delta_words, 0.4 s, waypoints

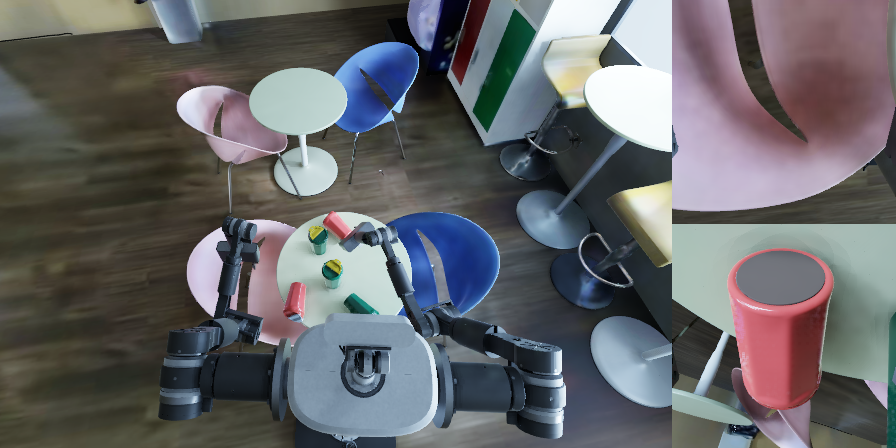R 58 1350 782, -25 82 52, -73 20 -65, 80. L -366 1292 612, -3 100 -4, 100 3 -4, 80. Camera 1456, 0 85 53, 100 0 0

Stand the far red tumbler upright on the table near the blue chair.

R left 30 down 20 away 50 tipaway 9 ccw 2 tipleft 7 L right 0
